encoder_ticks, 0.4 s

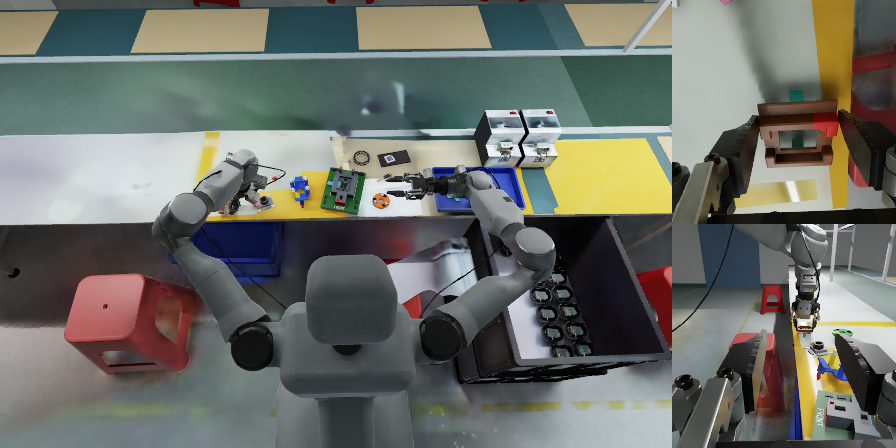R joints -150 -34 94 65 103 23 -84, 523 -163 243, 1 100 -1, 100 -1 0, 48. L joints 131 56 -70 -69 -19 19 68, 583 416 29, 4 38 -92, -99 11 0, 51. Camera -160 26 1257, 47 -1 -88, -2 -100 0
340,1663,3118,2787,3218,2305,1088,48,3542,2680,1254,1268,1833,2267,2820,51

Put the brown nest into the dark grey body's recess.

340,1663,3118,2787,3218,2305,1088,47,3491,2671,1255,1251,1837,2232,2856,37
